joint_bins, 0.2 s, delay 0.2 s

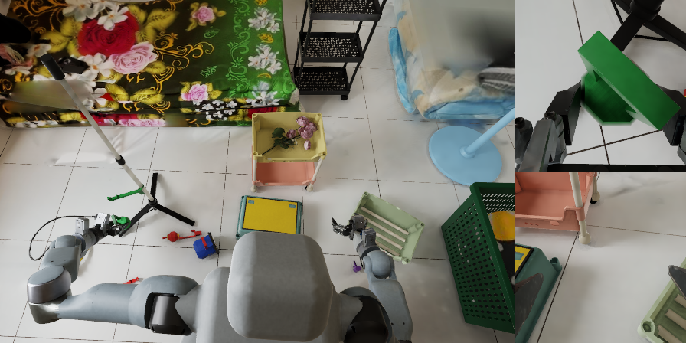R joints -94 55 38 106 28 -19 -13, 429 -329 241, 79 21 -57, 26 -97 0, 101. L joints 63 -14 19 -52 -80 -5 42, 362 627 160, 59 -27 -76, -20 -96 19, 54. Camera -48 40 1535, 45 1 -89, 6 -100 2

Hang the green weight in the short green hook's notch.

128 128 128 128 128 128 128 255 110 129 129 132 150 144 128 33
